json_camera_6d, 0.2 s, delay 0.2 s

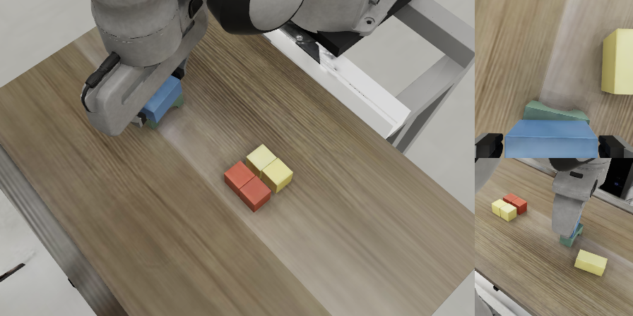R -106 -86 610, 0 45 89, 53 -76 39, 76. Camera 558, -1 -44 -90
{"arm": {"position": [-0.106, -0.086, 0.610], "rotation": [-0.849, -0.471, 0.239, 0.528, -0.756, 0.386], "gripper": 0.076}}

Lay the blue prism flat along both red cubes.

{"arm": {"position": [-0.105, -0.086, 0.613], "rotation": [-0.849, -0.471, 0.240, 0.528, -0.757, 0.384], "gripper": 0.077}}
